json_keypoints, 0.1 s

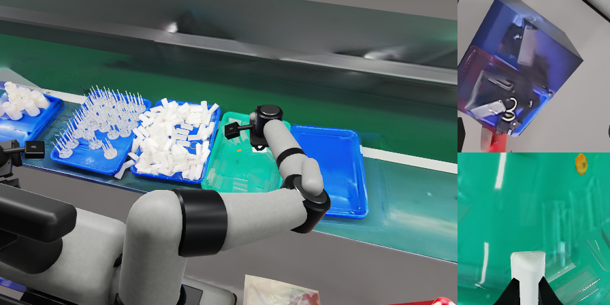R 514 -213 87, 0 0 -100, 96 29 0, 10. L 176 371 187, 0 -1 -100, -82 -57 0, 89. Camera -69 -275 932, 53 15 -83, 27 -96 0
{"right": {"points": [513.1, -213.0, 207.2, 499.3, -217.4, 87.1, 528.1, -208.5, 87.2]}, "left": {"points": [175.5, 371.6, 307.4, 130.9, 339.7, 187.6, 220.5, 401.8, 187.3]}}

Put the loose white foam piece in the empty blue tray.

{"right": {"points": [509.8, -256.3, 204.7, 498.4, -260.1, 84.7, 520.9, -254.3, 84.7]}, "left": {"points": [175.4, 371.5, 307.5, 130.8, 339.6, 187.7, 220.3, 401.8, 187.3]}}
